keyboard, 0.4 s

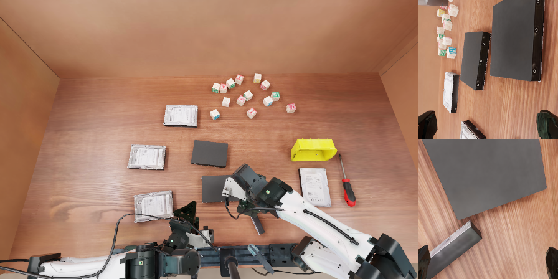R 131 803 128, -9 98 19, 28 -16 95, 90. L -50 754 59, 38 50 78, 6 82 -56, 71. Camera 881, 0 92 38, 100 0 0

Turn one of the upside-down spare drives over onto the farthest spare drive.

R> a18 f5 w3 k1 q6 l1 L> x1
